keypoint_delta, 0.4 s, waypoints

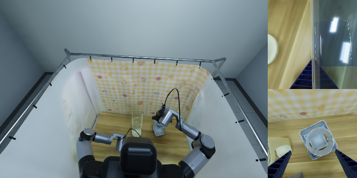R 249 1006 513, 5 89 45, 98 4 -17, 102. L 36 1234 337, 51 85 11, 19 1 -98, 2. Camera 1278, 0 75 66, 100 -1 0

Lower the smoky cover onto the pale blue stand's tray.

R489428548425486409429537482 L503461505551441566545439554
